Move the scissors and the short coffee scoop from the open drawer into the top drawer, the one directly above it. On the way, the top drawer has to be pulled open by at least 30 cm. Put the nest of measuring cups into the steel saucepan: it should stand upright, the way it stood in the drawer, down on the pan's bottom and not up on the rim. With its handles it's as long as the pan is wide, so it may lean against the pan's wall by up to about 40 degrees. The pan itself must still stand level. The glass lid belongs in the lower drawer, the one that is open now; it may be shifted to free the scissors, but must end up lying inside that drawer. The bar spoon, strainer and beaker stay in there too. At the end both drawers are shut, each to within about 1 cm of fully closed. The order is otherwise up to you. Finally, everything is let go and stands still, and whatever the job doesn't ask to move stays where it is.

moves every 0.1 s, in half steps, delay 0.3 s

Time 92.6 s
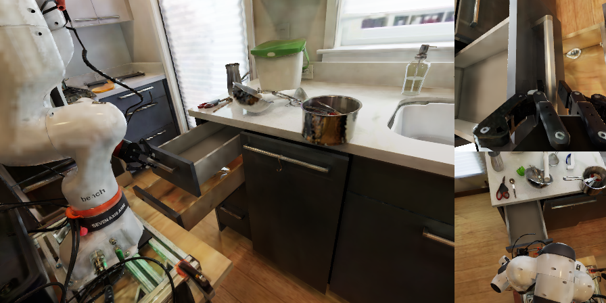C530 R419611427578563507451566443026e397463379

R493500520
R493502518
R496502512
R498504508
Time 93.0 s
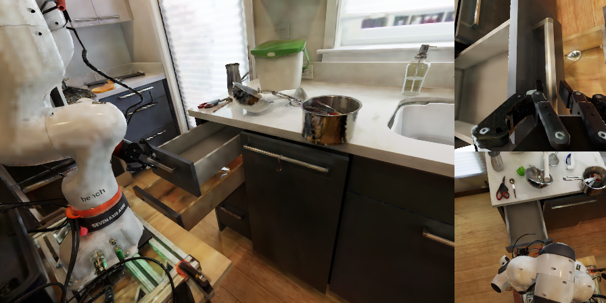C530 R419611429577563507451567444026e397463379

R500506502
R480484499
R460464497
R454426507504508506500
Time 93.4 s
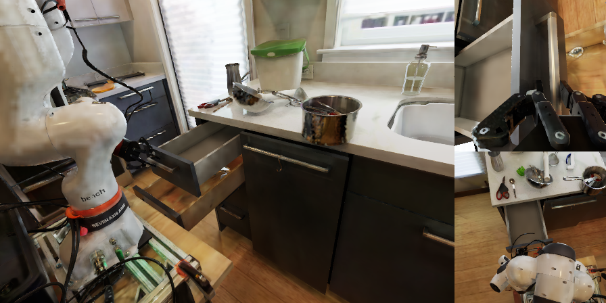C530 R418610430577563508452567444026e397462379

R456390513506516508500
R485366528510530510500
R511354538512540510500
R535370543510548510500
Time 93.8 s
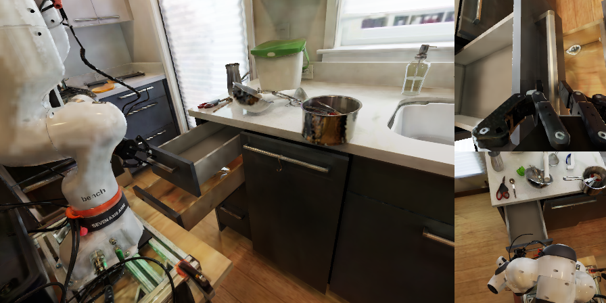C530 R413603432576565505447566446026e399461373

R551390548508552510500
R558424550504550510500
R560450550502548510500
R551472544502542508500
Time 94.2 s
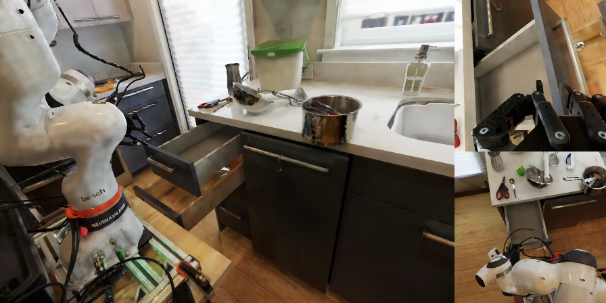C530 R416586439574568496437567461026e402459364

R549486546502538510500
R548492552502536512500
R548494554502536514500
R552494558503534518500
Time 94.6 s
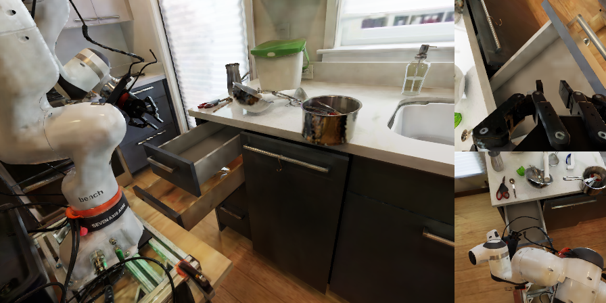C530 R428578448568572483426565480026e405459366

R552494562507534522500
R546496561507530522500
R546496565511528526500
R544498569513526528500
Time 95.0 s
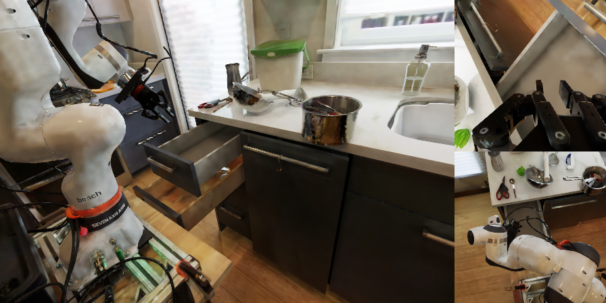C530 R438576456559577475420560495026e407460372

R538498565513522526500
R540498567515522528500
R542498571517522529500
R536500567515520526500
